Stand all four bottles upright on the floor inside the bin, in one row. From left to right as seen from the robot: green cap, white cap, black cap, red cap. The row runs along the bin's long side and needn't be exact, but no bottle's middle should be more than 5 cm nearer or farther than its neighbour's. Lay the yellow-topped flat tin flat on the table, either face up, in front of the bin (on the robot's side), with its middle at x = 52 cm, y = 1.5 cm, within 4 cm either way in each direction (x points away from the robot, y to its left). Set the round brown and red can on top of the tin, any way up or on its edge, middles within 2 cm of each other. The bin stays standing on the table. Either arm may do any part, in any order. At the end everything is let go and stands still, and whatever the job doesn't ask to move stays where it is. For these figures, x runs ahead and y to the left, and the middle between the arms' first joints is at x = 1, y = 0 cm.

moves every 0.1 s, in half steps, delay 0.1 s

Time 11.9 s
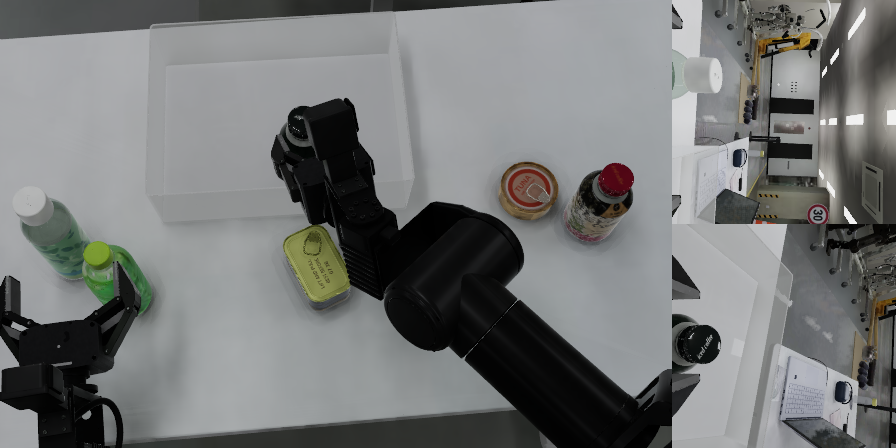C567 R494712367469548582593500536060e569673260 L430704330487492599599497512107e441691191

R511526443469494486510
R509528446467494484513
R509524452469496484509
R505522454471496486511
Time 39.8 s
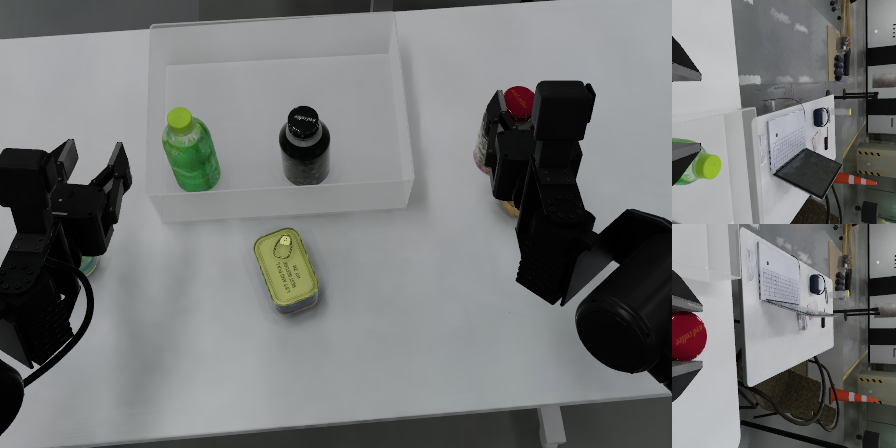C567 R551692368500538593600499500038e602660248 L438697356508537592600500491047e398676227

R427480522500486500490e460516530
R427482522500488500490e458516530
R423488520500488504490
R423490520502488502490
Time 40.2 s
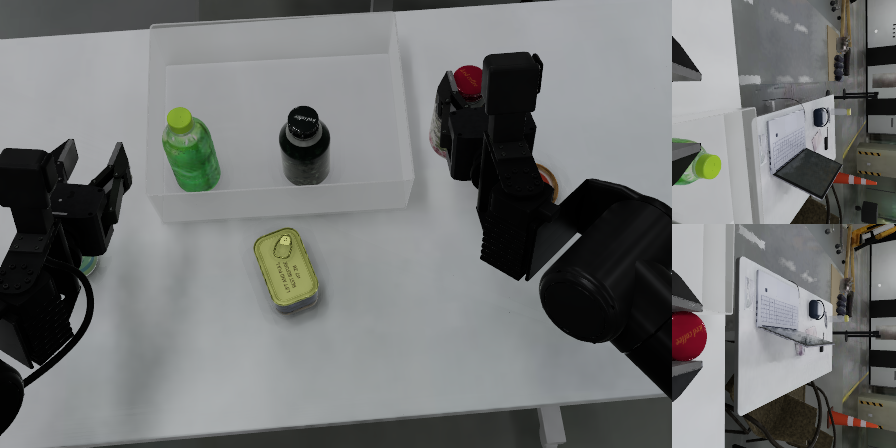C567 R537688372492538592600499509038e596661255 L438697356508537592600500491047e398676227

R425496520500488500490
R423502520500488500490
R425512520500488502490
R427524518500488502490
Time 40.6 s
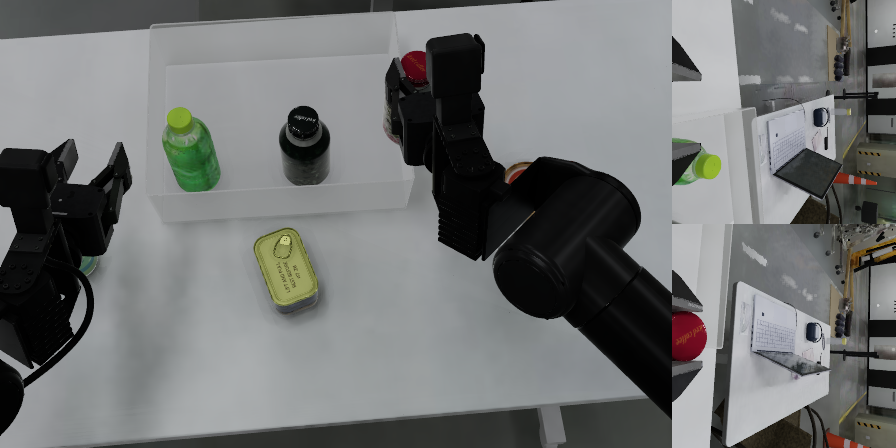C567 R523688376484538591599499517038e588662260 L438697356508537592600500491047e398676227

R443540515500490500490
R457552510500492500490
R476560503
R488562497
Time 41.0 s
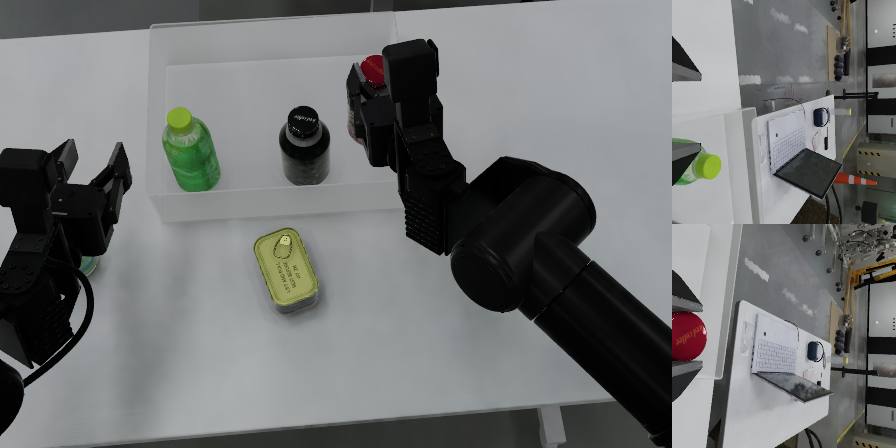C567 R514696380479537591597499523038e580664263 L438697356508537592600500491047e398676227

R492562496
R494556496
R492550496
R494544494e479520489
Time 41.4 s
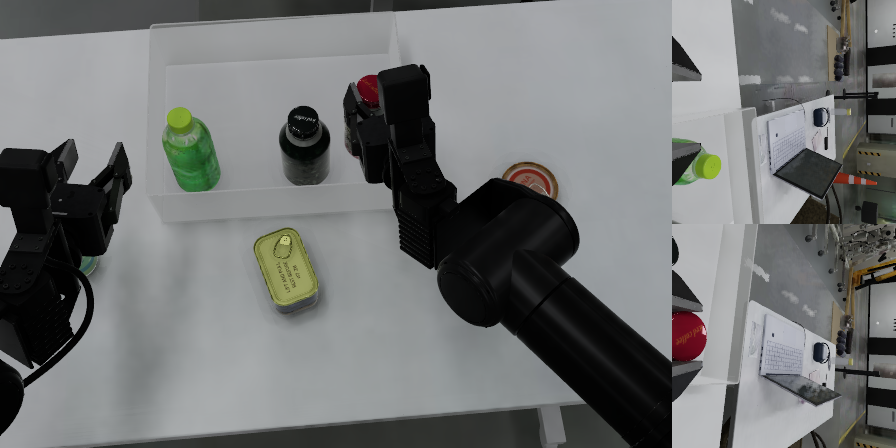C567 R513706380479537590597499523038e577667262 L438697356508537592600500491047e398676227

R494530494e484516491
R492528494
R494524498
R494524496
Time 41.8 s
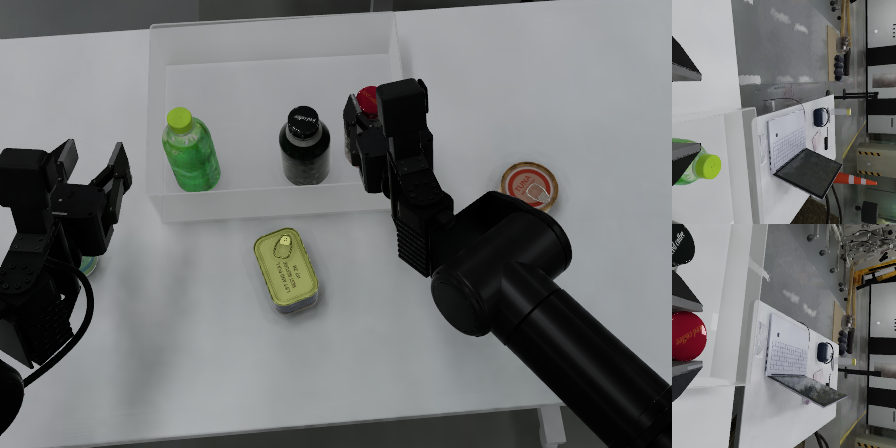C567 R513711380479537590597499523038e574670261 L438697356508537592600500491047e398676227

R494520496
R492520496
R492520496
R492518496
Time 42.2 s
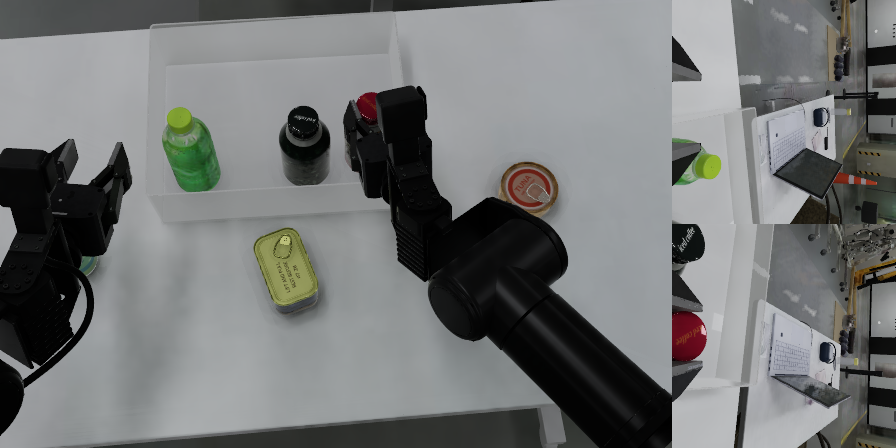C567 R513714380479537590597499523038e573670261 L438697356508537592600500491047e398676227

R494518496
R494514496
R494508496
R492504496
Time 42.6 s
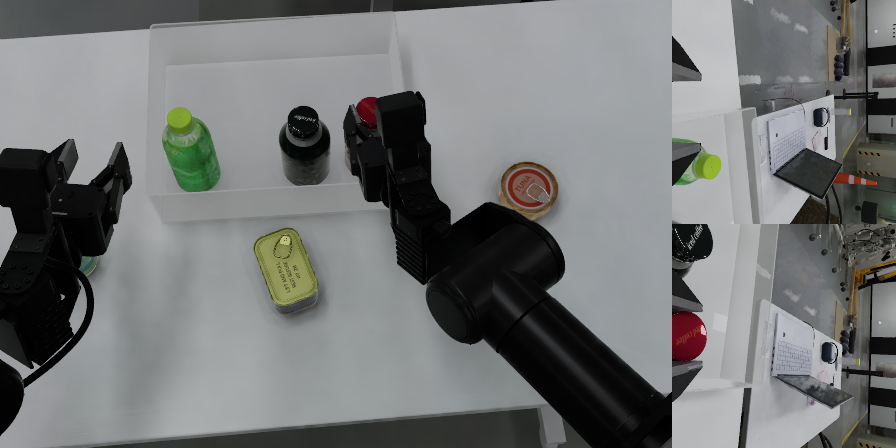C567 R513717380479537590597499523038e572671261 L438697356508537592600500491047e398676227

R492504496
R492504496
R492504496
R494504496
R496502498
hold
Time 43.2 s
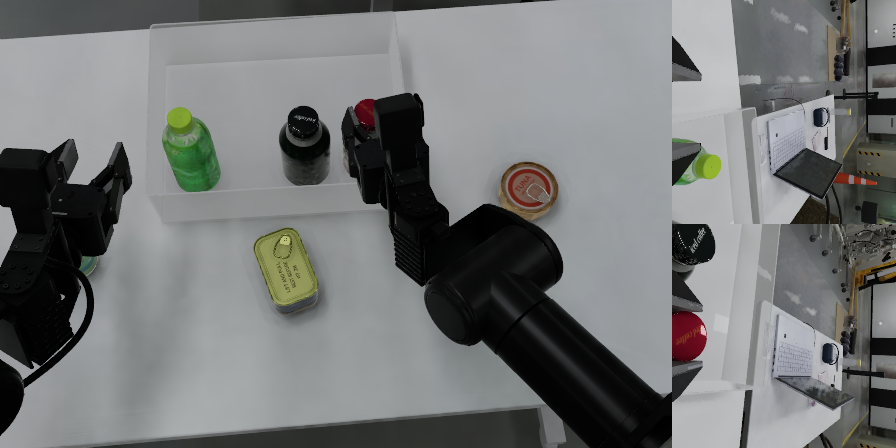C567 R513717379478538590597500523038e572671260 L438697356508537592600500491047e398676227

hold
R498504500500500500514 L491498487500498500500
R498508500 L481496475500494500500
R498506500498500500515 L470492460500490500505
R502506498498500500508 L467492452500488500505
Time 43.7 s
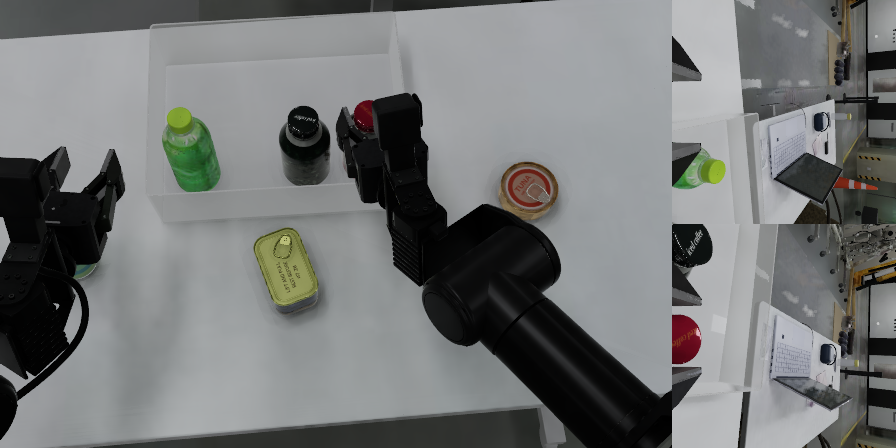C567 R512717379478537590597500523049e571671260 L435696353505538593600500494048e396676224

R504496492 L466494454500486500509
R505486486 L470496456500486500507
R521472475 L474496461500488500509
R536462464 L476500465500490500506
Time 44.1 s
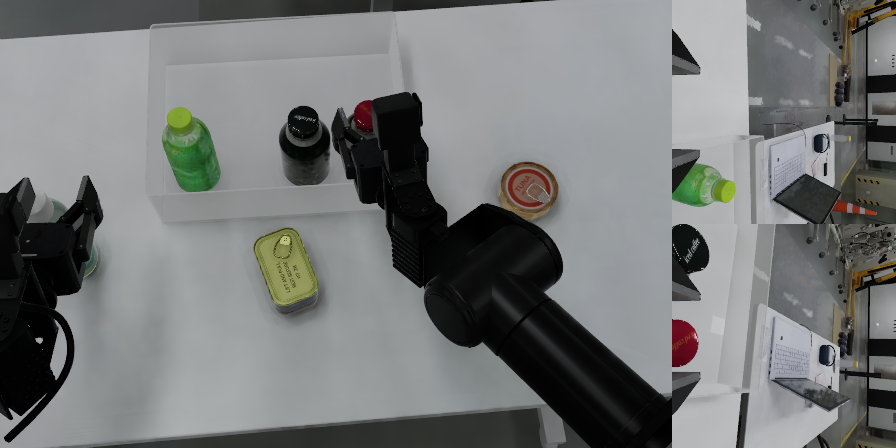C567 R512714378478537590597500524055e574671260 L429695344496537593600500504058e394676216

R534472472 L483500477500492500500
R542484472 L485506479500492500500
R552486467 L483508475500492498500
R566488470 L481512473500492500500
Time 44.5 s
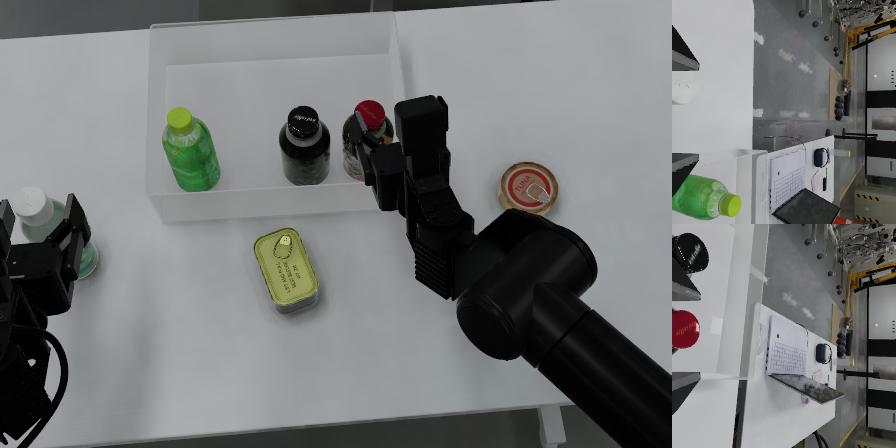C567 R518706372477536590597501524055e584669256 L425696339491537592599500510062e393676210

R564496471 L481510477500494500500
R560500473 L485508479500496500500
R555502475 L487506481500496500500
R549502479 L489506485
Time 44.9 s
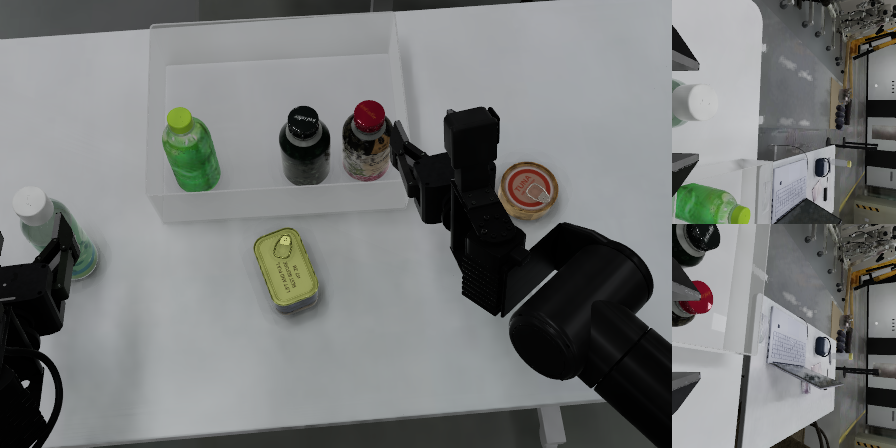C567 R529703367478536590597501524055e594667250 L422698334487537592599500514062e392675206

R543504480 L491504489500496500500
R529506488 L494500494e506504492
R525506489
R521504489
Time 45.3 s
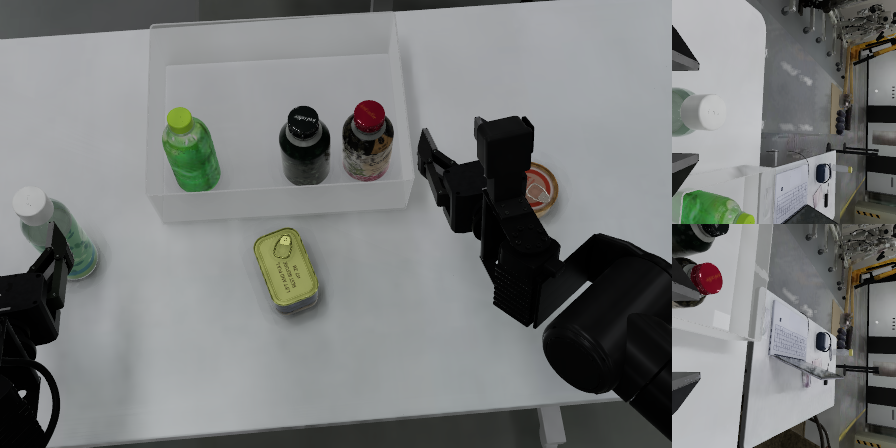C567 R535703364478537590597500524055e599664247 L420698332485537592599500516062e392675203

R523504489
R519506491
R519506491
R517506491
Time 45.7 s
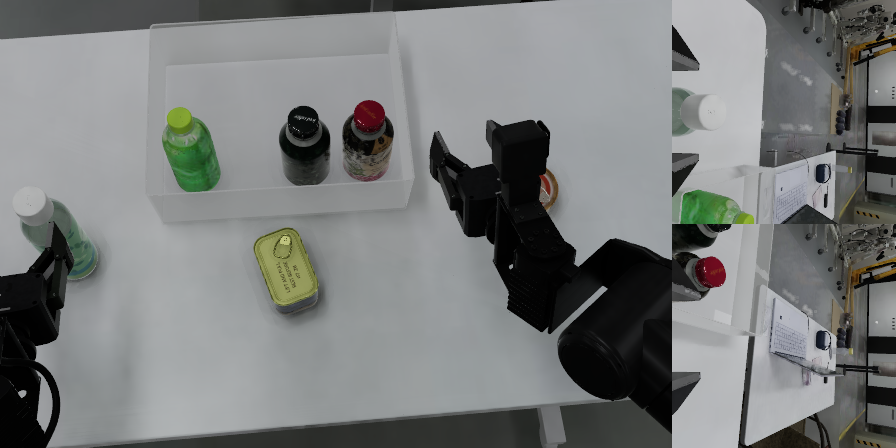C567 R539702363478537590597500524055e602663245 L420698332485537592599500516062e392676203

R519504491
R517504491
R512506495e503504490
R506508496e498506492
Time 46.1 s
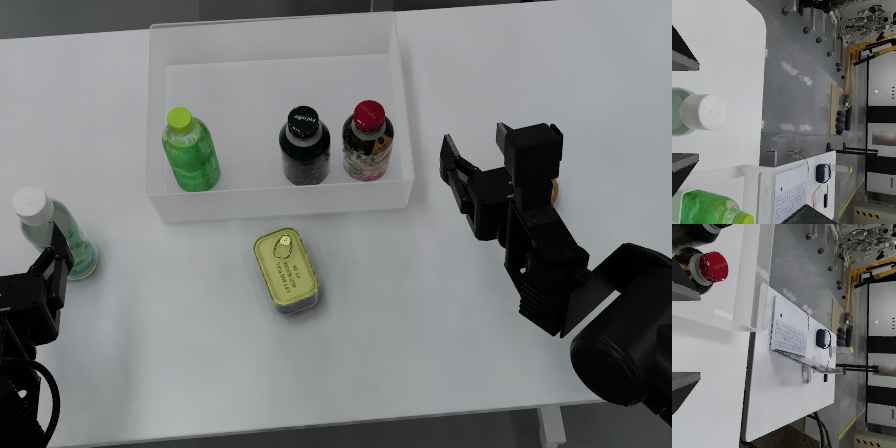C567 R541701362478536591597500523055e604662244 L420698332485537592599500516062e393676203

R500510496
R500508496
R500506496
R500508496
R502508496
R502508496
R502508496
R502508496
R502506498
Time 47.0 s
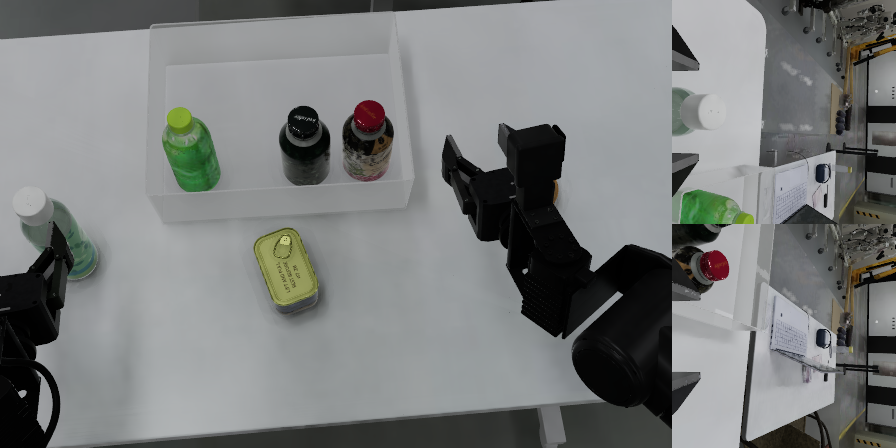C567 R542702361478537590597500523055e604663243 L420698332485537592599500516062e393676203

R502504498
hold
hold
L497510514
L496518528
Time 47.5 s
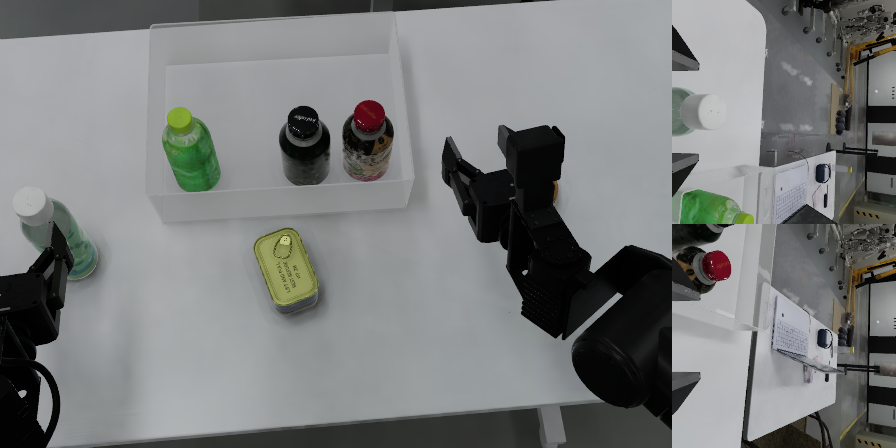C567 R542702361478537590597500524055e604663243 L420699333485537592599500516062e393676204

L494526540
L493530548
L494526544
L496522538
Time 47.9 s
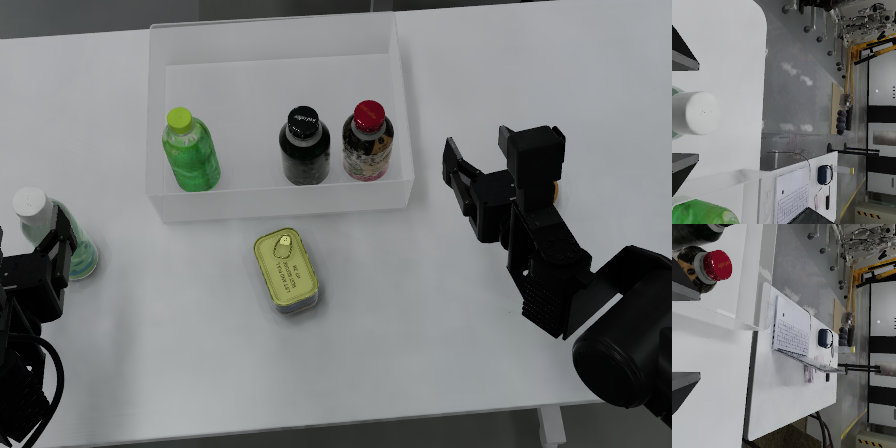C567 R542702361478537590597500524055e604663243 L419704340485537592599500516062e396678209

L496516530
L497512522
L499506512500500500460
L500502506500500500460
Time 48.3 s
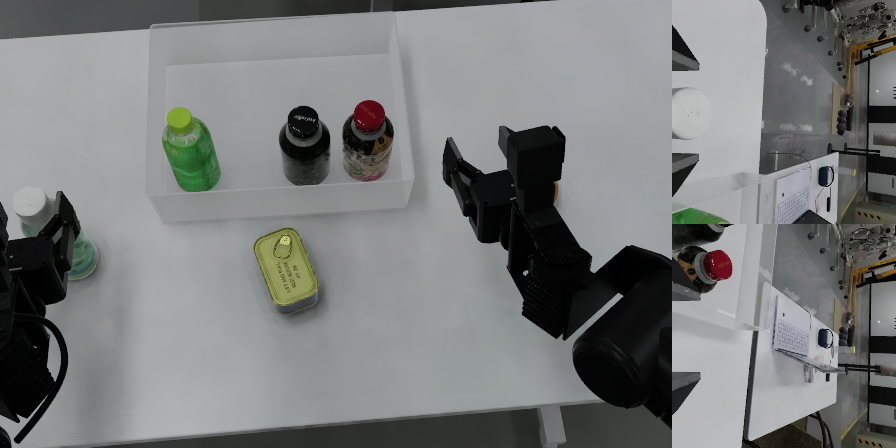C567 R542702361478537590597500524055e604663243 L418707345485537592599500516056e398679213

L502500502500500500472
L500500500500500500486
L500500500500500500486
L500500500500500500486
L500488500
L500476500
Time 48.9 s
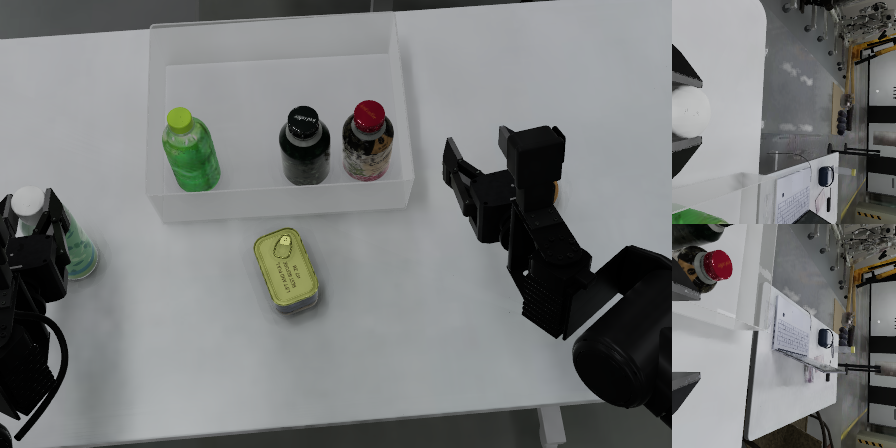C567 R542702361478537590597500524055e604663243 L418707346485538591599500516037e398679214

L498444502
L496416506
L493434510
L494468508
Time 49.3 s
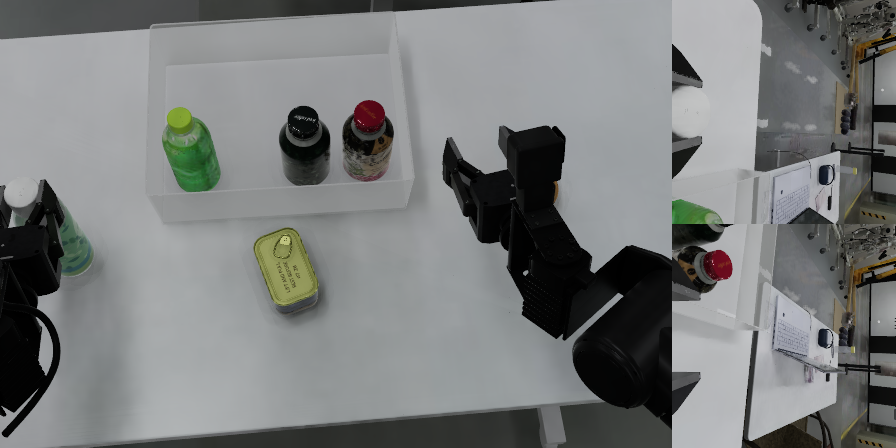C567 R542702361478537590597500524055e604663243 L418699345486539591599500516037e396678215

L496492502
L498492502
L498492502
L498492502
L498492502
L498492502
L496494502
L496496502
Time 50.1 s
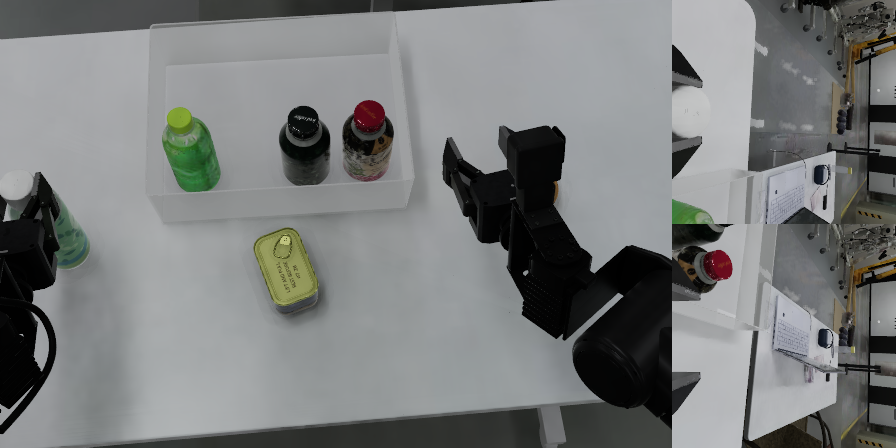C567 R542702361478537590597500524055e604663243 L418697346486538591599500516037e395677215

L498496502
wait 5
L502496502
L504494504
L519480511500502500490
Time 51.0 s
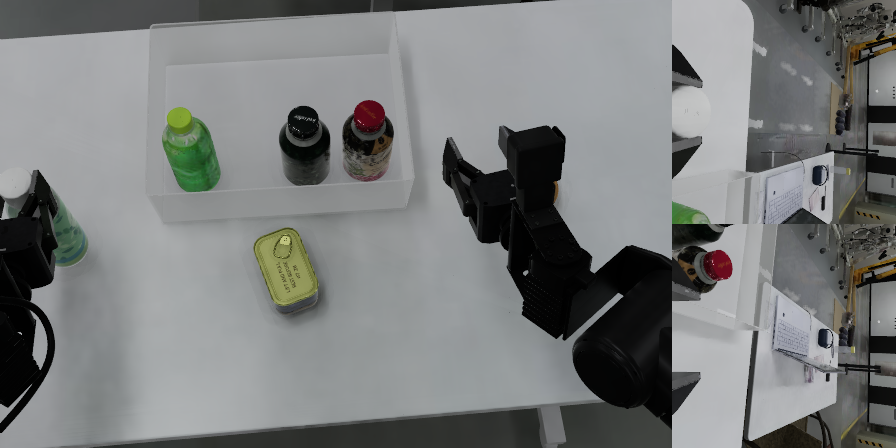C567 R542702361478537590597500524055e604663243 L418696346485537592599500516037e395677216

L537466518500504500490
L549454525500508498490
L551450527500508498490
L551448527502508500490
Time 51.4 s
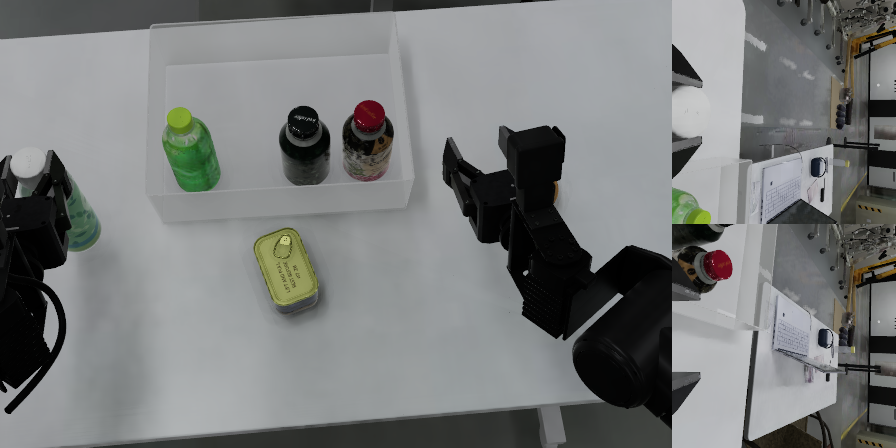C567 R542702361478537590597500524055e604663243 L424689350488538592599500513037e397677222

L553448527502508500490
L553450527500508500490
L553448527500510498490
L551448527502510498490
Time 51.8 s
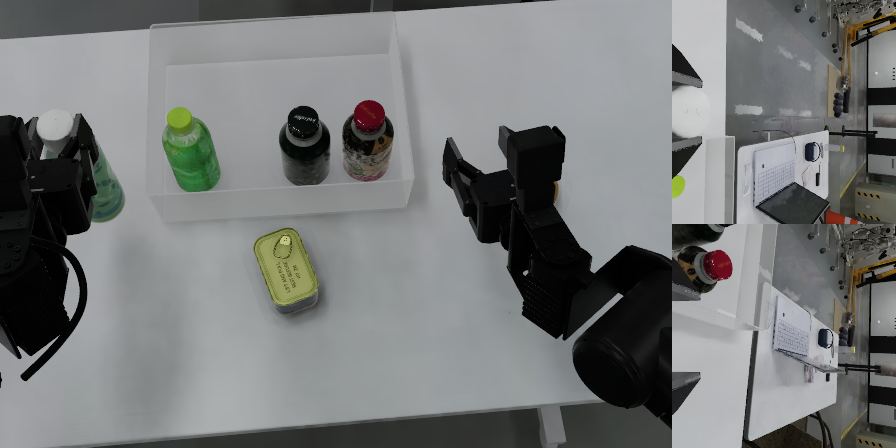C567 R542702361478537590597500524055e604663243 L434679355493538592600500508037e400676231

L549450527502508500490
L553454527500510500490
L554454529500510500490
L554458531500508500490
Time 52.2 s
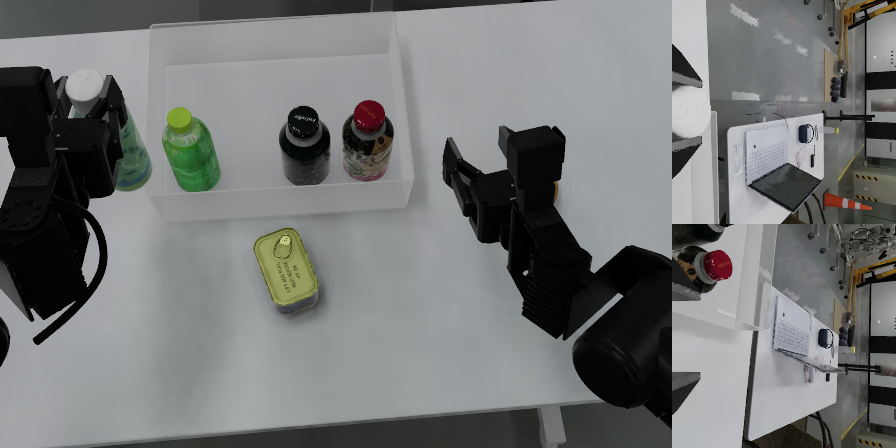C567 R542702361478537590597500524055e604663243 L443670360499538593600500501037e405673241

L558462531500510500490
L562468532500510500490
L564472532500510498490
L568484532500510500490
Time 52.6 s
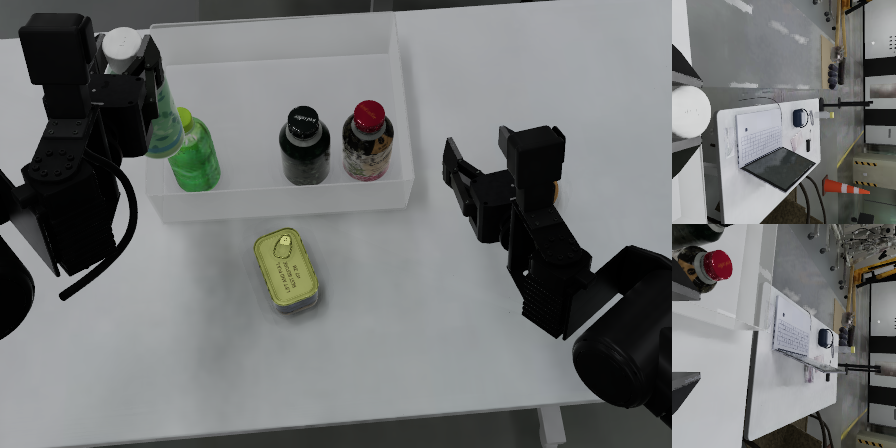C567 R542702361478537590597500524055e604663243 L454663367504538593600500496037e411670251

L566492534500510500490
L568508532500510500490
L564518530500510500490
L555542523498510500490
